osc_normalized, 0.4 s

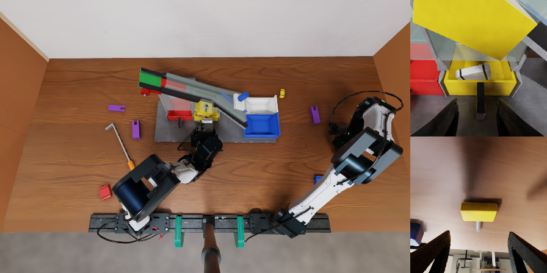R 258 -545 47, -47 -13 -87, 24 -97 1, 58. L 373 18 78, 92 -2 -39, -2 -100 -1, 38. Camera 49 9 891, 32 1 -95, 0 -100 -1

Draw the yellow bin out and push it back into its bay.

[-0.005, 0.005, -0.007, 0.000, 0.000, 0.000, -0.24, -0.001, -0.003, 0.002, 0.000, 0.000, 0.000, 0.22]
